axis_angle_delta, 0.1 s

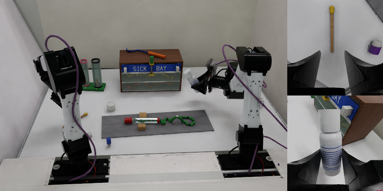R 426 -191 99, 49 87 -4, 85 -46 24, 42. L 268 386 88, 34 -35 -87, -70 -71 1, 51. Camera -765 120 822, 83 -5 -55, -5 -100 0

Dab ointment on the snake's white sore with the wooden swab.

right position: 0.0 0.0 0.0; rotation: -0.09 -1.00 0.02 0.1; gripper: 0.0
left position: 0.3 -0.1 -0.8; rotation: 0.03 0.69 -0.72 0.2; gripper: 4.0
